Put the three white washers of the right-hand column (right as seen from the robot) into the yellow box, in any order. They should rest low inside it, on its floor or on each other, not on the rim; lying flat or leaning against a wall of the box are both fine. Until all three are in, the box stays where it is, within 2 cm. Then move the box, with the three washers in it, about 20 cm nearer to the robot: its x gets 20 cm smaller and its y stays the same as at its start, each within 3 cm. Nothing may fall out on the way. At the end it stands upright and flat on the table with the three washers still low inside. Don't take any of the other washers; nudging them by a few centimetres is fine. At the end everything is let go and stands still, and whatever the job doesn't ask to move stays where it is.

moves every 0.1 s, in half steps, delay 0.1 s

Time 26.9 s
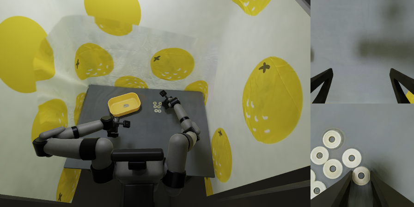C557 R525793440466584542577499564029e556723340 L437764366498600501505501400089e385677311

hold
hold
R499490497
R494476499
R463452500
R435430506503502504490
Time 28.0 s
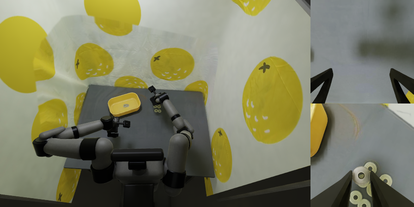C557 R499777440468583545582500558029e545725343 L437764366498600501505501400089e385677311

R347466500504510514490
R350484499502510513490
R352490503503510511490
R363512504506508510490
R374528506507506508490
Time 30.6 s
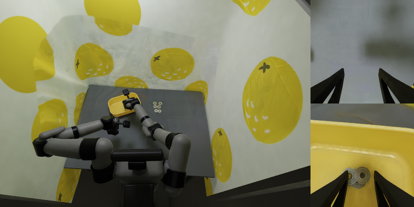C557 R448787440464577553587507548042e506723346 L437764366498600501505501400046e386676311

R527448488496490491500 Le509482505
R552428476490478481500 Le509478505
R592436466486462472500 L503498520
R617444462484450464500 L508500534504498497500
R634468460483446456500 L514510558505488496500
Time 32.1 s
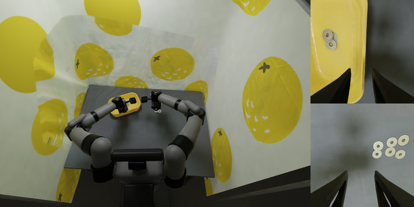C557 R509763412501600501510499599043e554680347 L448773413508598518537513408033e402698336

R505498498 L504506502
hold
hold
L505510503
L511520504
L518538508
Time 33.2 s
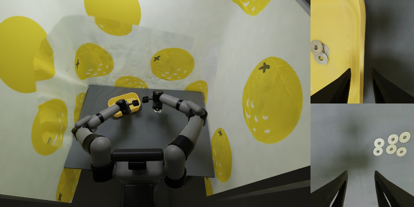C557 R510763411500600500510500599043e556679346 L451783415508598517537513408033e407705339

hold
hold
hold
hold
hold
hold
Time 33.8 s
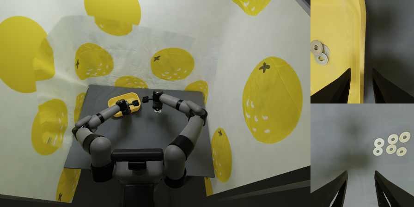C557 R510763411500600500510500599043e556679346 L451784415508598517537513408033e407705339

L501500503502502501494
L501498503502502501494
L500498500500500500488
L500498500500500500488
L499500502500500500488
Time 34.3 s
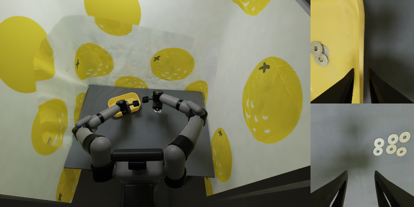C557 R510763411500600500510500599043e556679346 L451784415508598518536514408016e408705339

L500500500500500500491
L500500500500500500493
L500500500500500500495
hold
hold
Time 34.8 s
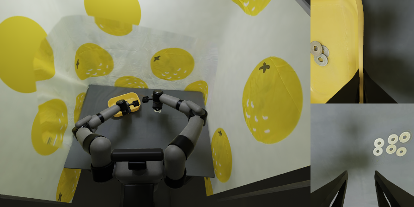C557 R510763411500600500510500599043e556679346 L451784415507598518536514408002e407705338

hold
L500500500500500500504
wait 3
L501494494500500500490
L503490486
L509484464
L506482448
L509488425
L508494411
L512504395
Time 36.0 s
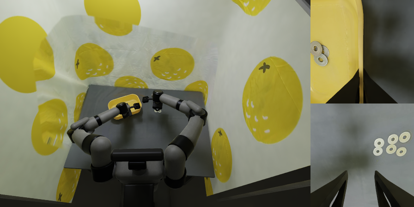C557 R510763411500600500510500599043e556679346 L454779404508598519536516408002e402704334

L509506397
L509508400
L510512398
L510514407
L509516418e487516470
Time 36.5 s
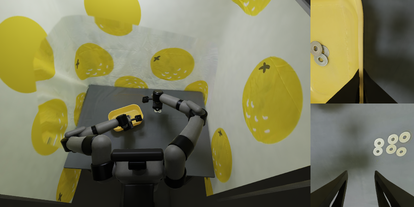C557 R510763411500600500510500599043e556679346 L458780380508598519536515408002e395709325

L505518437e491508479
L505516450
L502510471
L503510479
L499506490e498490504
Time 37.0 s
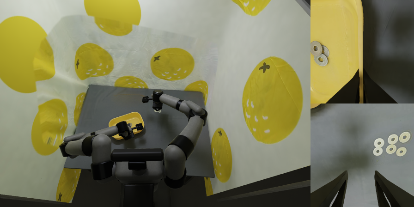C557 R510763411500600500510500599043e556679346 L460784367508598518536514408002e393713320

L500500496e499486506
L496500498
L495502502
L495502502
L496502500
L496500500
L496502500
hold
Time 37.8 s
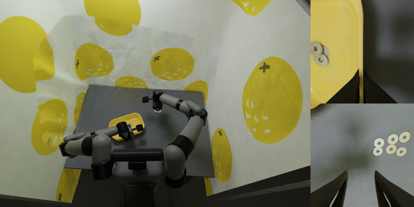C557 R510763411500600500510500599043e556679346 L460784366508598518536514408002e393712320

hold
L498498499499500502538
L498496499500500500538
L501486498500500500528
L501478494500500500508e495470509
L506448489e490454510
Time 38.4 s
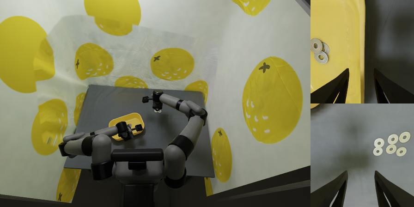C557 R510763411500600500510500599043e556679346 L459783365507598517536513408039e393710320

L497422496
L497420496
L501428494
L502454492e494456503
L503470495e494450506
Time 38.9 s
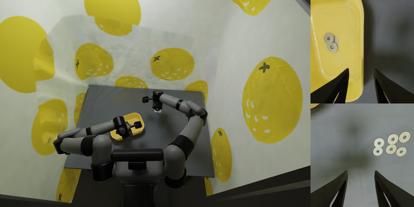C557 R510763411500600500510500599043e556679346 L459767363507598517536513408039e390702321

L499482502
L500492504
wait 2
L504500497
L504500497
L504500497
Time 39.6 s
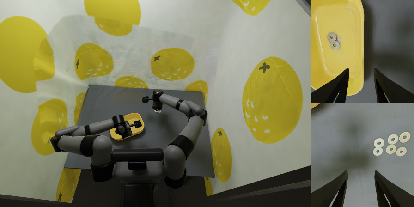C557 R510763411500600500510500599043e556679346 L458765363507598518536514408039e390697322

hold
hold
hold
hold
hold
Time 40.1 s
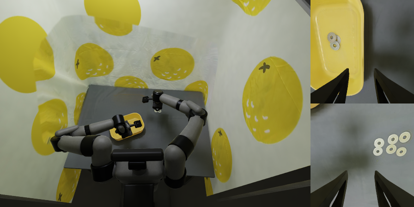C557 R510763411500600500510500599043e556679346 L458765363507598518536514408039e390697322

hold
hold
hold
hold
hold
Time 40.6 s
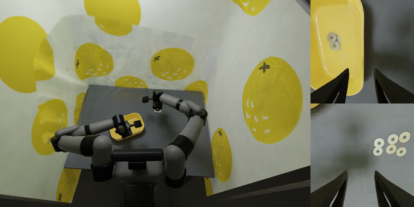C557 R510763411500600500510500599043e556679346 L458765363507598518536514408039e390697322

hold
hold
hold
hold
hold
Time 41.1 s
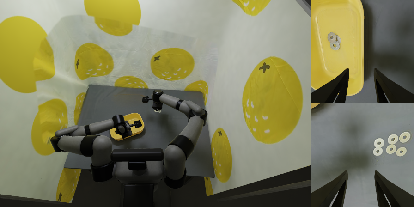C557 R510763411500600500510500599043e556679346 L458765363507598518536514408039e390697322

done
